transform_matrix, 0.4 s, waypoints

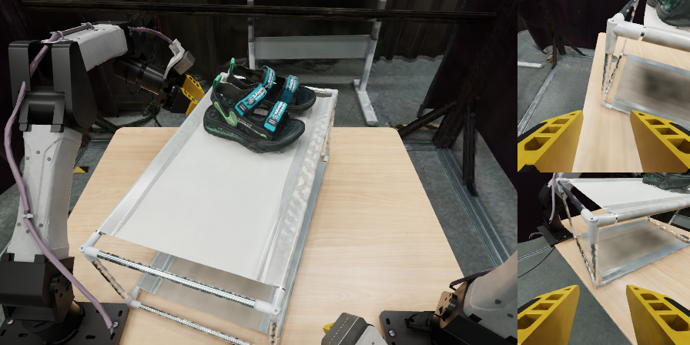R -63 -84 136, 63 65 -42, 73 -68 6, 55. L 491 154 127, 1 -87 -50, -99 -6 9, 56. Camera -163 -26 548, 69 4 -72, 3 -100 -2
right matrix: 0.241 0.735 0.634 -0.063 0.345 -0.675 0.652 -0.084 0.907 0.062 -0.416 0.136; gripper: 0.055
left matrix: 0.109 -0.994 0.010 0.491 -0.494 -0.062 -0.867 0.154 0.863 0.089 -0.497 0.127; gripper: 0.056

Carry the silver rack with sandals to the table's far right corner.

right matrix: 0.232 0.736 0.636 -0.064 0.272 -0.677 0.684 -0.077 0.934 0.014 -0.357 0.140
left matrix: 0.025 -1.000 0.007 0.495 -0.445 -0.017 -0.895 0.143 0.895 0.019 -0.445 0.137; gripper: 0.055
